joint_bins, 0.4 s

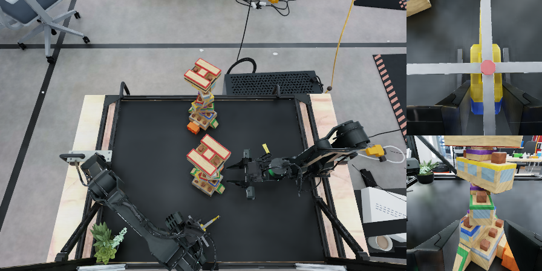R joints 15 96 16 69 14 3, -52 -82 105, 1 98 -18, 100 -1 0, 45. L joints -42 134 112 -63 -27 -74, -262 54 58, 27 -37 -89, -83 -56 -1, 28. Camera -295 17 1010, 41 0 -91, 0 -100 0

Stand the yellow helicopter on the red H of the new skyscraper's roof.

128 128 128 128 128 128 147 140 79 58 170 151 196 0
